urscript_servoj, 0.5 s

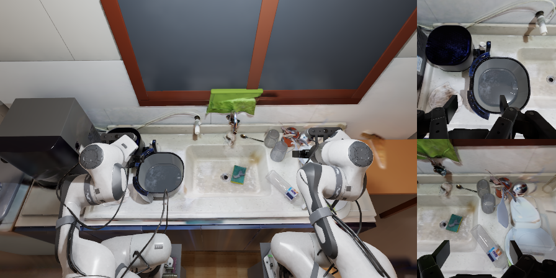R joints -4 -63 -7 -160 -2 125 -9, 352 -360 412, 49 1 -87, 0 -100 -1, 88. L joints 5 -61 7 -162 2 127 7, 349 365 381, 44 0 -90, 1 -100 1, 66. Camera -124 42 1277, 54 0 -84, -1 -100 0
servoj([-0.0642, -1.1067, -0.1303, -2.7941, -0.0342, 2.1898, -0.1519]) # right
rq_move(0) # right
servoj([0.0895, -1.0705, 0.1182, -2.8312, 0.0363, 2.2130, 0.1254]) # left
rq_move(63) # left

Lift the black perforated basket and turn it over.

servoj([-0.0009, -0.7680, -0.0376, -2.4534, -0.0035, 2.0091, -0.0612]) # right
servoj([0.0591, -0.7673, 0.1100, -2.7734, 0.0265, 2.3915, 0.1092]) # left
rq_move(93) # left
